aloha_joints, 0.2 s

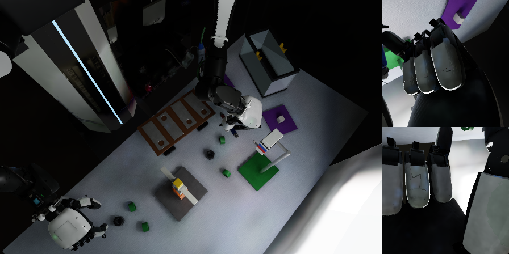R joints -80 -46 41 51 67 -53, 348 -256 51, 20 75 -63, -96 26 0, 48, tips 39 104 69, 40 32 75, 23 74 8, 39 72 -5, 53 72 -17. L joints 23 -64 58 -126 -78 135, 409 249 81, 23 -44 -87, 56 79 -25, 12, tips 31 -92 69, 31 -53 71, 19 -74 9, 32 -73 -5, 47 -73 -20. Camera 541 -50 857, -27 23 -93, 65 76 0
[0.404, -1.124, 1.007, -2.200, -1.361, 2.352, 0.13, 0.031, -0.092, 0.069, 0.031, -0.053, 0.071, 0.019, -0.074, 0.009, 0.032, -0.073, -0.005, 0.047, -0.073, -0.020, -1.399, -0.806, 0.712, 0.889, 1.165, -0.932, 0.51, 0.039, 0.104, 0.069, 0.040, 0.032, 0.075, 0.023, 0.074, 0.008, 0.039, 0.072, -0.005, 0.053, 0.072, -0.017]

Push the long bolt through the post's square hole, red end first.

[0.375, -1.072, 0.976, -2.258, -1.325, 2.245, 0.00, 0.031, -0.092, 0.069, 0.031, -0.053, 0.071, 0.019, -0.074, 0.009, 0.032, -0.073, -0.005, 0.047, -0.073, -0.020, -1.399, -0.806, 0.712, 0.889, 1.165, -0.932, 0.50, 0.039, 0.103, 0.069, 0.040, 0.032, 0.075, 0.023, 0.074, 0.008, 0.039, 0.072, -0.005, 0.053, 0.072, -0.017]
